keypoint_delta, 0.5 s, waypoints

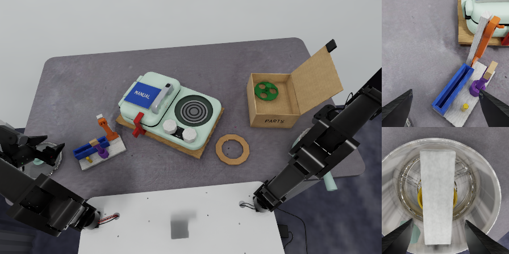R 478 733 358, 3 100 0, 76 -2 64, 54. L -462 666 327, 31 61 72, 92 0 -40, 71. Camera 865, -1 87 50, 100 1 0

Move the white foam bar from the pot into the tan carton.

R500541497489498497494502506 L500500500504500498496500502
